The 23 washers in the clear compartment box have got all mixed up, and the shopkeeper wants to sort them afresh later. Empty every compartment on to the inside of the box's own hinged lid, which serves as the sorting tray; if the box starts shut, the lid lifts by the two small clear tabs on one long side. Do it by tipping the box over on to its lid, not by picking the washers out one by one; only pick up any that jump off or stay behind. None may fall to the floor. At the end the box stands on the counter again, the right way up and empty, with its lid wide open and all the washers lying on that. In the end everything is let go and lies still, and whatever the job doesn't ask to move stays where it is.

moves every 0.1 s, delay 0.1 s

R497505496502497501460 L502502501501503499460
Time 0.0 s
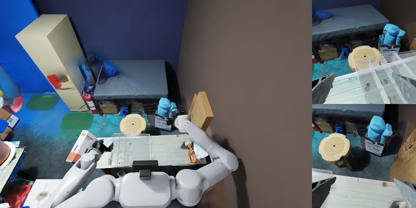C550 R541733403486582556598504518082e608709321 L418763373515555582598503480083e388704248

R494510491503494502460 L503504502502507499460
R489523479505488504460 L505510503502513498460
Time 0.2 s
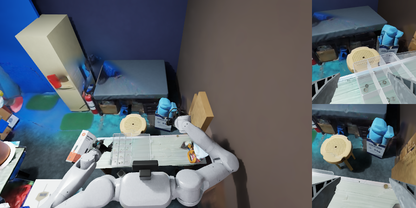C550 R540733402483580558598505521059e609709318 L419763374519553582597502477060e388704249

R484531472508483506460e523482451 L508514505503518497472e494504515
R484541465507481506464e523468448 L507517506504521497484e491503523
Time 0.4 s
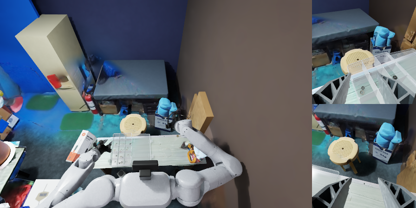C550 R536736399473575561594508532028e612708312 L421765374529551581594501465033e386704251

R486543463508480506481 L507515508505521496494
R486545460508479506500 L506516508505522497500
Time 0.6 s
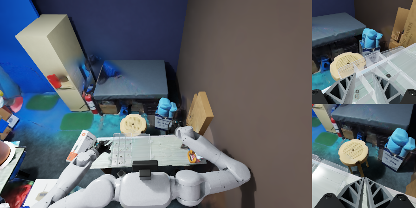C550 R531742393460567562588510546000e616702303 L423768376544547577587499451023e384704256

R487546460506480505500 L508517507505522497500
R485544462507480506500 L505518505502522500500
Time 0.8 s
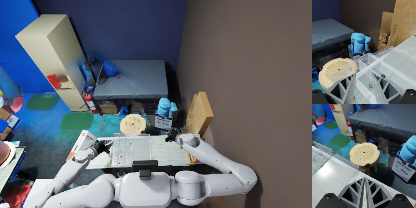C550 R528748388450562561581510557000e618697297 L425770377554542573580499441022e382702263

R483542464507480507500 L503519502499523504500
R483543464507480507500 L500518500497524507500
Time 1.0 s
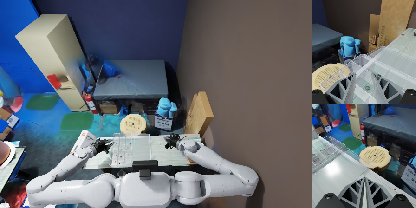C550 R523757379435553554568509573000e619695295 L427773378568539562568500426022e379693282

R481540466508480508500 L500519497495524509500
R480540466508481508500 L499516498496523509500
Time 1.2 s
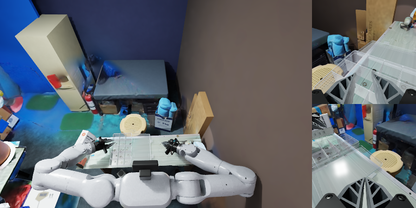C550 R519765372424545547555506583000e618699295 L427776378576543549554500416022e381687297

R479539467508481508500 L500514500497523508500
R480541469506484507500 L500515500497520507500
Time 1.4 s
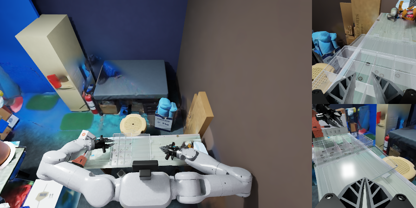C550 R516772365416538538542503591000e617705296 L427779377580549534539501408022e384686307

R481543473504489505500 L501516500498518507500
R485539479501495503500 L501515500498514506500e518505530
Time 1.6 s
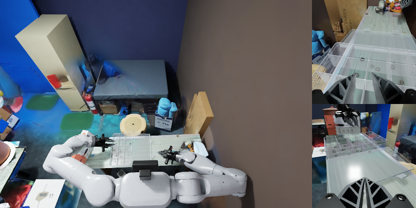C550 R513778360411533532534500594000e615711297 L427781377582552524528500404022e386687313

R488533484 L501513501499511505500e516504525
R492522490 L500510498499508504500
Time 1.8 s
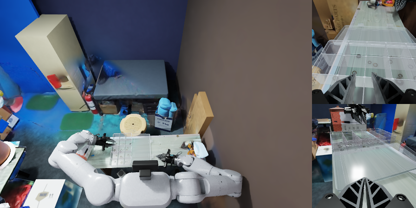C550 R510788355409531528529499596000e613719297 L427784377581556514516500401022e390688320

R494514493 L500506499499504502500
R497506498 L500503500
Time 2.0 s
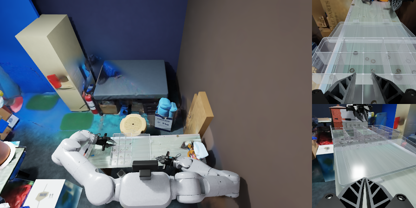C550 R508792354409531528530500596000e611721297 L427786377581559509511500401022e392689323

R499502499
hold
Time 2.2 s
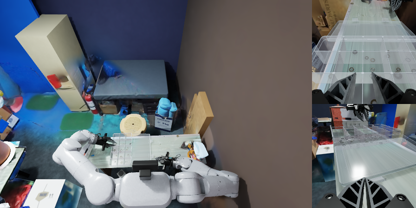C550 R508793353409531528530500596000e611722297 L427786377580559509511500401022e392689323

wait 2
L501504500500501500494
L502508501500501501494
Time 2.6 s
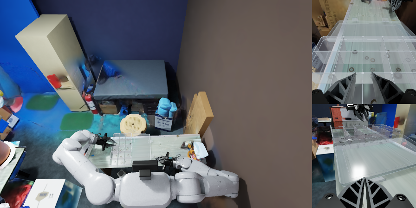C550 R508793353409531528530500596000e611722297 L427787377580559508510500401021e393690323

L503514501
L504517501
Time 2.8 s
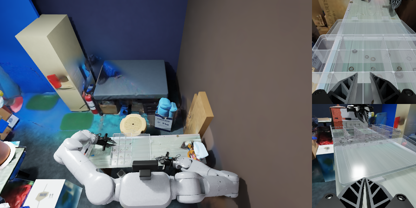C550 R508793353409531528530500596000e611722297 L428789377580559508510500400017e394691325

L504516500500501501500
L504514499
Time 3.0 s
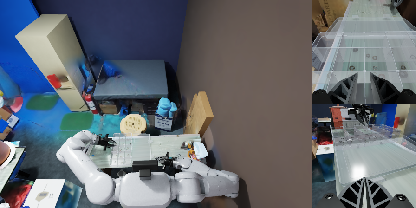C550 R508793353409531528530500596000e611722297 L429792378580559508510500400017e396692327

L503510499
L501508497
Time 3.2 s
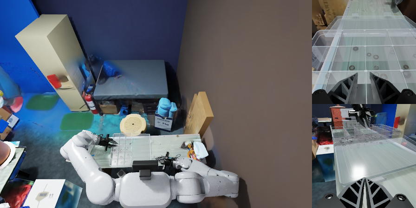C550 R508793353409531528530500596000e611722297 L430794378580559508510501400017e399693331

L499504498
L499502499
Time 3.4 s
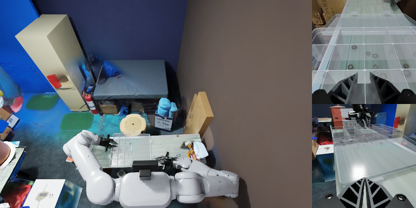C550 R508793353409531528530500596000e611722297 L430795378580560508509500400017e401693333

Le497500497
Le496500496
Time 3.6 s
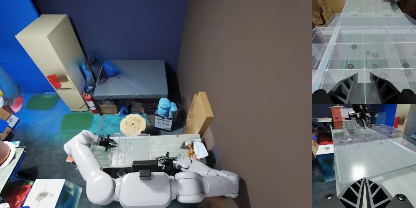C550 R508793353409531528530500596000e611722297 L430795378580560508509500400017e401693333

Le495500496
Le495500496
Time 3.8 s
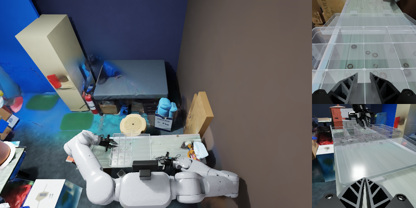C550 R508793353409531528530500596000e611722297 L430795378580560507509500400017e402693333

L499500499500500500483
L499500499500500500483
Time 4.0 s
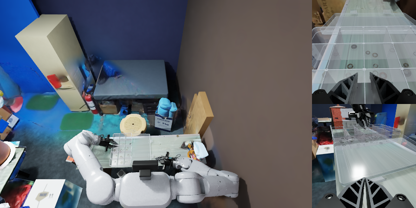C550 R508793353409531528530500596000e611722297 L430795378580560507509500400011e402693333

L500500500500500500494
hold
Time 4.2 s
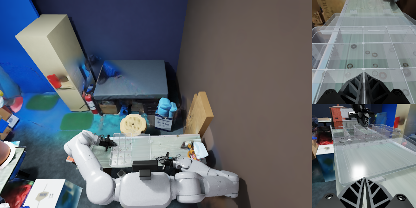C550 R508793353409531528530500596000e611722297 L430795378580560507509500400002e402693333

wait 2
L500497500
L500494500
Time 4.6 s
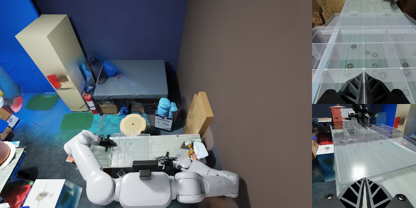C550 R508793353409531528530500596000e611722297 L430795378580560507509500400002e402693333

L500488501
L500483502
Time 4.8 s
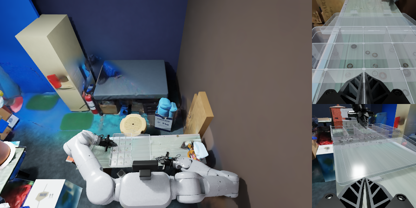C550 R508793353409531528530500596000e611722297 L430794377579560506508500400002e401691333

L501477503e487483486
L501474503e484482483
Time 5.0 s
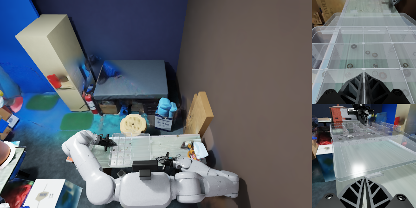C550 R508793353409531528530500596000e611722297 L429791376579561506508499400002e400688332

L503470507502498498498
L502471505
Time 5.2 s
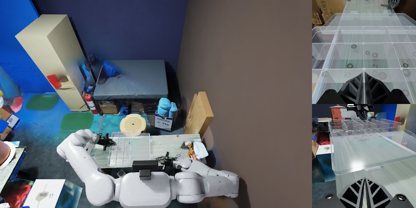C550 R508793353409531528530500596000e611722297 L429786377579561506509499400002e397685329

L501482502
L501492502
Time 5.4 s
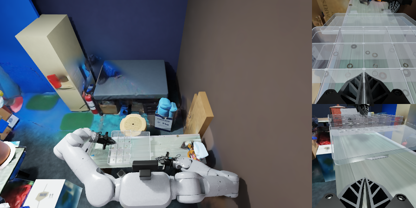C550 R508793353409531528530500596000e611722297 L430781377579561507509499400002e396682327

L501498501
L501498502
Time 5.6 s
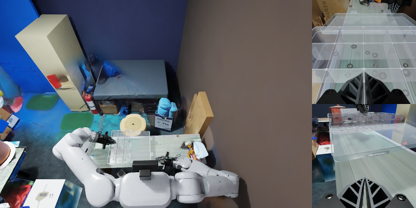C550 R508793353409531528530500596000e611722297 L430781377579560507509500400002e396681327

L501498502
L501498502
L501499502
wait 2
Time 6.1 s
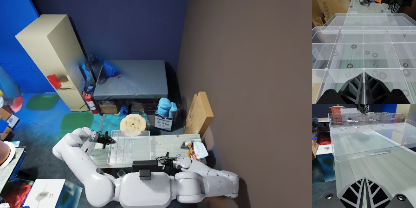C550 R508793353409531528530500596000e611722297 L430780377580560507509500400002e396681326

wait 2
R488500498
R476500497
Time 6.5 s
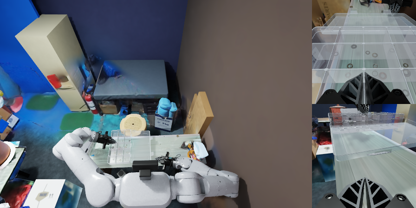C550 R507793353409531528530500595000e611723297 L430780377580560507509500400002e396681327

R468482496
R468465498
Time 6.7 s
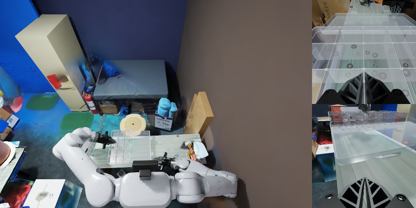C550 R502793352409532528530501595000e610724297 L430780377580560507509500400002e396681327

R480449500501498499500
R491440501500497498500
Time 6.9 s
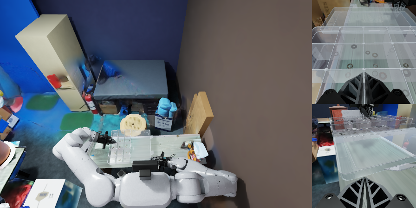C550 R498788351410532528530501595000e610724298 L430780378580560507509500400002e396681327

R492440502501497495500
R486443501501497494500
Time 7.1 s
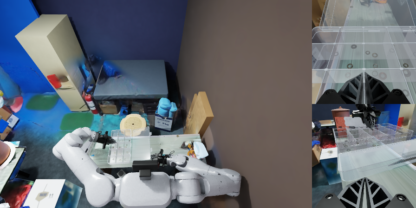C550 R495774351410535525528502596000e613718298 L430780378580560508509500400002e396681327

R475444500500497494500
R468448500500497493500
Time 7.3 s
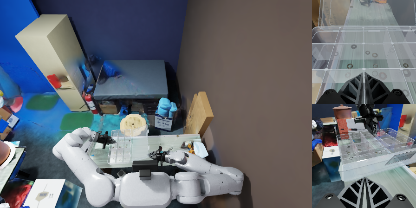C550 R492765351412541523526502596000e613715300 L430780378580560508509500400002e396681327

R457452499501496494500
R450457498501496494500
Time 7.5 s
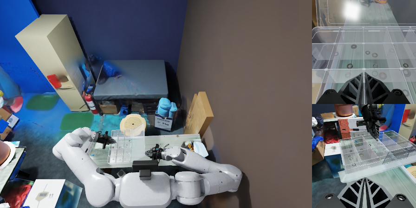C550 R486757350415548521525502597000e611718305 L430780378580560508509500400002e396681327

R443465497500496494500
R439470495501495495500
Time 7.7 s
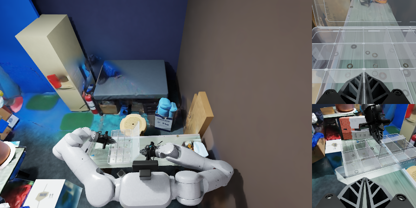C550 R477751350418554519524501597000e603726313 L430780378580560508509500400002e396681327

R436482494500495496500e432522558
R436492493499495495500e433506555
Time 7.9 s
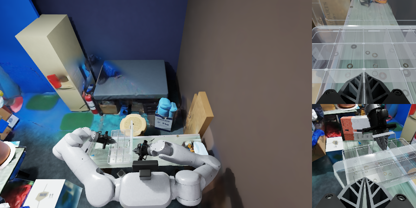C550 R469748350420558518522500597000e593733321 L430780378580560508509500400002e396681327

R442506494501495494500
R444512494501496495500
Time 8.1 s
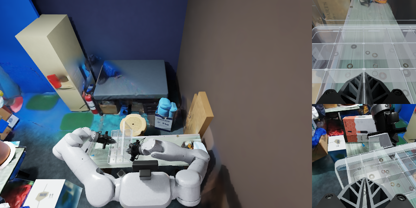C550 R454748348423562515519501598000e577735334 L430780378580560508509500400002e396681327

R455520494499497496500e457491525
R463521495500496497500e468487521
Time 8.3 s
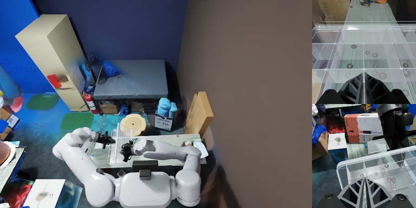C550 R443751347425565513517501598000e567735339 L430780378580560508509500400002e396681327

R475521499501497497500
R481518499
